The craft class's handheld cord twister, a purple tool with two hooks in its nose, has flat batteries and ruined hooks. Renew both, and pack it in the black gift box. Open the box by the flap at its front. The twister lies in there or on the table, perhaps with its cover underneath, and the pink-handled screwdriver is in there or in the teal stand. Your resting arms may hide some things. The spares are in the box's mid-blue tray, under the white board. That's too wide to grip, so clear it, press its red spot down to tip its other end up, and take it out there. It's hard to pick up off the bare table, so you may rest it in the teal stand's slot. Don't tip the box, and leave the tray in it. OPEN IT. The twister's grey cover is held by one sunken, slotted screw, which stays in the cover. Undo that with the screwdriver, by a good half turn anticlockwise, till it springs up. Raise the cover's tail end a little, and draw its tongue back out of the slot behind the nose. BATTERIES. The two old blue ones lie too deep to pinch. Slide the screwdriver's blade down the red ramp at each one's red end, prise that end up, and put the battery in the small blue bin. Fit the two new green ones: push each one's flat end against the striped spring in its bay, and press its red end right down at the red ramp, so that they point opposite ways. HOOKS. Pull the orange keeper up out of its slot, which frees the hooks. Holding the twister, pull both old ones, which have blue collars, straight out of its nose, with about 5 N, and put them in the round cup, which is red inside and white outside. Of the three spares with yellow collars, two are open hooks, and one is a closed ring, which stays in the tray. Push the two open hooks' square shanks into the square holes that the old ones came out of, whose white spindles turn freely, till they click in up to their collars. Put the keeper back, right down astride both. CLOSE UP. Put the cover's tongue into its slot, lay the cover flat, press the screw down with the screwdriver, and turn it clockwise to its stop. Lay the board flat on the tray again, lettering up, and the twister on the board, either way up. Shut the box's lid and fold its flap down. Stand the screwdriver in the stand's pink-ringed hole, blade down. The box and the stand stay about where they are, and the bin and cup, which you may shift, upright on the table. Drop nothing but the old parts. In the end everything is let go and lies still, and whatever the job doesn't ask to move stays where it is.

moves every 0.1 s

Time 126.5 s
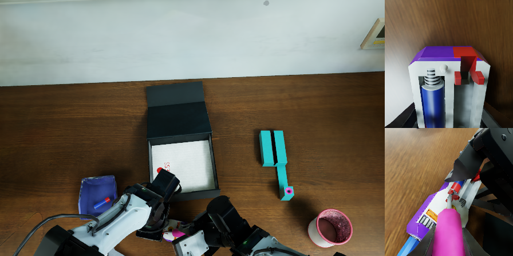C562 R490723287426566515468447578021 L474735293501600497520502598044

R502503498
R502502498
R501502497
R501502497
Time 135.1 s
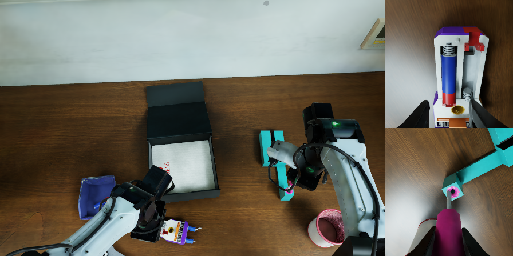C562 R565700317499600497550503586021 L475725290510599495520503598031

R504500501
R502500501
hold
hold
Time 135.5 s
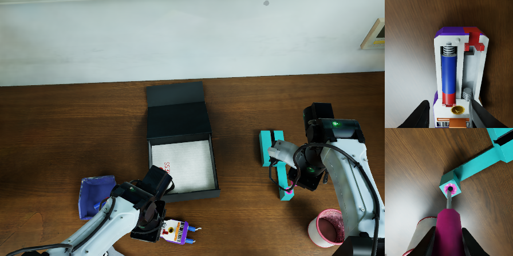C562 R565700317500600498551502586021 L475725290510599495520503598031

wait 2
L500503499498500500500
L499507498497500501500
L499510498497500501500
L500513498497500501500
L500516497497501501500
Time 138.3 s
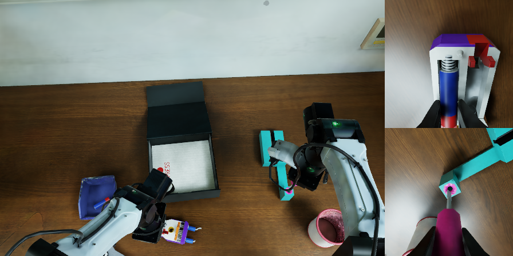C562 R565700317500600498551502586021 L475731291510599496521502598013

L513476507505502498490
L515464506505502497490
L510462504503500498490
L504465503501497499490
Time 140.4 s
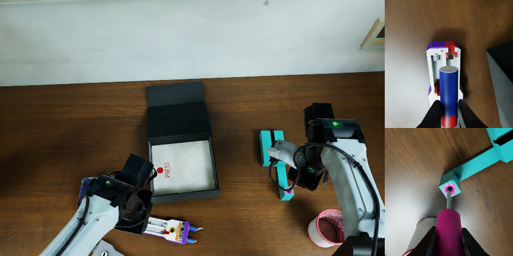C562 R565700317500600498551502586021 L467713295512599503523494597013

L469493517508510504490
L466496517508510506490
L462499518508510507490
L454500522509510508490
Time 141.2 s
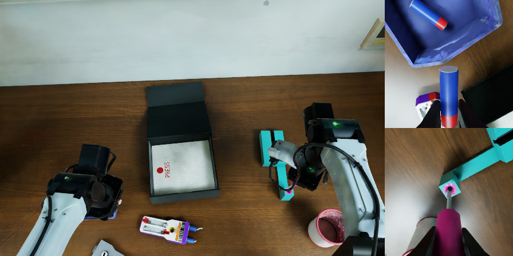C562 R565700317500600498551502586021 L447710307507598519535480592013

L463508511504508510490
L472515506502507509490
L479521502500506508490
L482526497497505507490
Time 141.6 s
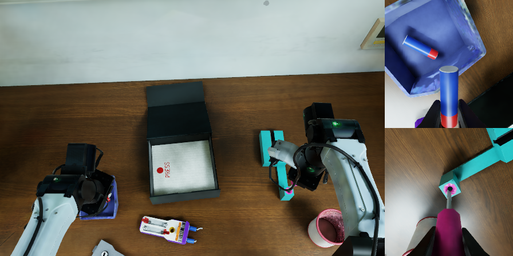C562 R565700317500600498551502586021 L440711311503597525541475588013

L484526496496503506490
L485525495496502505490
L486524495496502505490
L486523495496502505490
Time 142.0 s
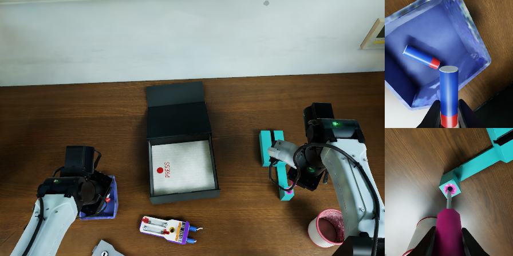C562 R565700317500600498551502586021 L438714312502596526543475587013

L486523495496502505490
L486523494495501505490
L488520493495501505490
L489518493495501504490
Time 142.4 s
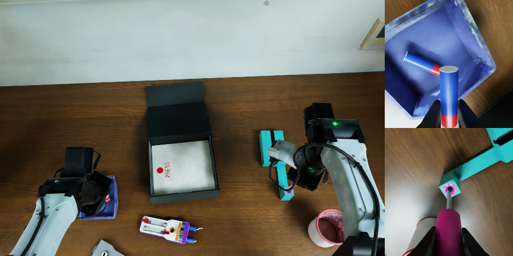C562 R565700317500600498551502586021 L437716312502596526544476587013

L490516493496500504490
L490515493496500504490
L491515493496500504490
L491515493496500504490
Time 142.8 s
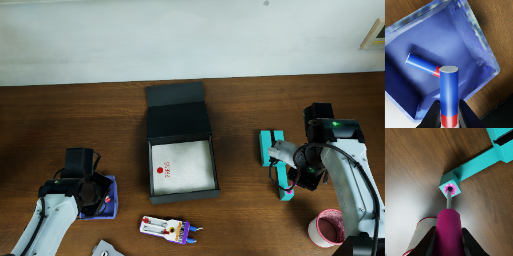C562 R565700317500600498551502586021 L436718312500597525544477587013

L492512494496500503490
L495507497498500502490
L497502499
hold
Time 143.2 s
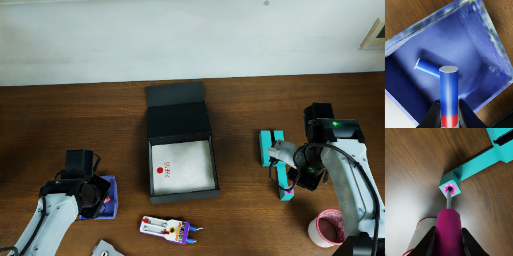C562 R565700317500600498551502586021 L435720310498597523545480587013

hold
hold
hold
R502506500 L501512501
R503512500 L501525500
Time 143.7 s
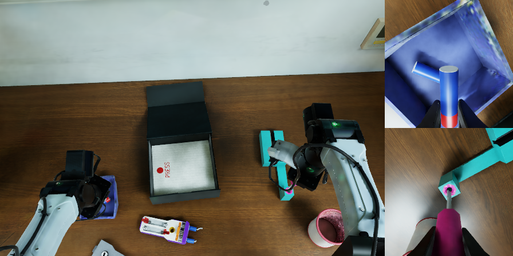C562 R566701317500600498551502586021 L435722311498597525545478587013

R503510499 L501523497498500500516
R503504499 L500513494497500500516
R502501500 L500502499499500500512
hold
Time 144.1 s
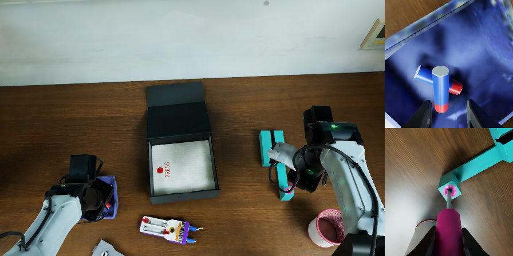C562 R566703317500600498552502585021 L435726310498597523545480587027

hold
hold
hold
hold
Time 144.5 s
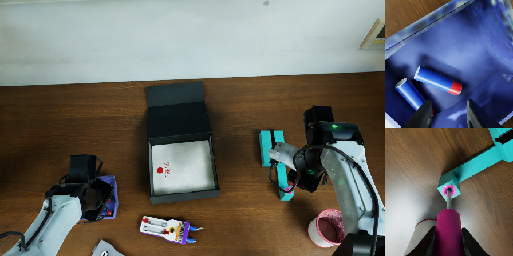C562 R566703317500600498552502586021 L435726310498597523545480587027

L500492507503500500500
L500484512506500500500
L500477512506500500500
L500470512506500500500
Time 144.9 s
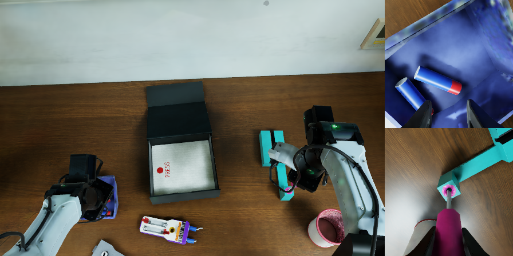C562 R566703317500600498551502586021 L435726310498597522545481587027

L500466512506500500500
L500467512507500500500
L500471511507500500500
L500478509506500500500
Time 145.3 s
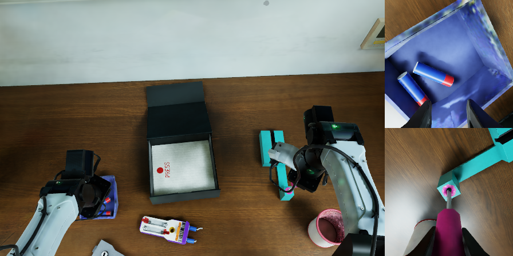C562 R566703317500600498551502586021 L435720311498597524545480587027

L500480507504500500500
L500480504502500500500
L501479503502500500500
L501478503502500500500
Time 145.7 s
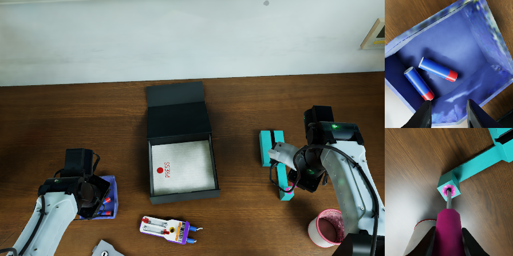C562 R566703317500600498551502586021 L435719309498598520545483588027

L501480504
L501481507504500500500
L501482508505500500500
L501483509505500500500
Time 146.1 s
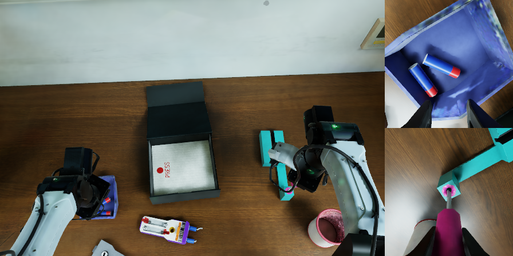C562 R566703317500600498551502586021 L435718308498598518545484588027

L501484508505500500500
L501485508505500500500
L501487507504500500500
L501493504
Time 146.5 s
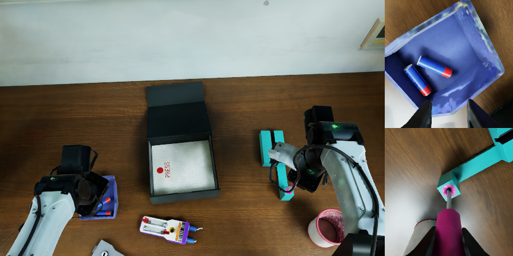C562 R566703317500600498551502586021 L435714310498597522545481587027

L501497502
hold
hold
R500506500
R500511500
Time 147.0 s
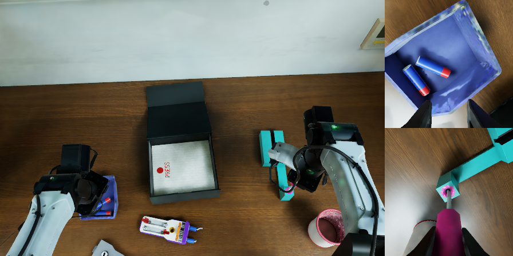C562 R566704317500600498551501586021 L435714311498597522545481587027

R500517499
R500519499
R500518499
R500514499
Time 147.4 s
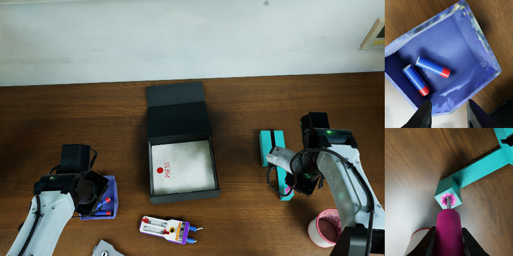C562 R566710317500600498551502586021 L434714311498597522545481587027

R501511499
R501509499
R501509500
R500509500
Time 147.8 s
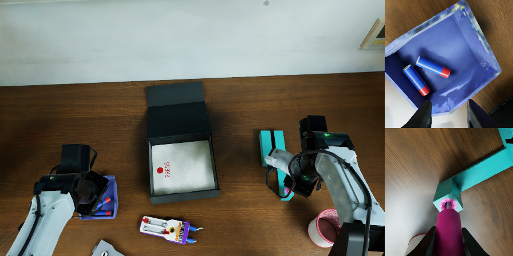C562 R566713317500600498552502586021 L434714311498597522545481587027

R500509499
R500507499
R500503499
R501501500
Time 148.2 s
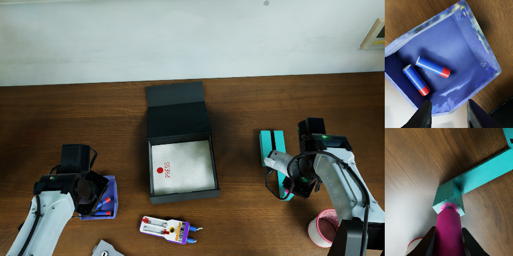C562 R566715317500600498552502586021 L434714311498597522545481587027

hold
hold
R501500500500500500520 L519495510501513504473
R500500500500500500520 L538490520502525508473
R500500500500499500514 L553488529502536512491
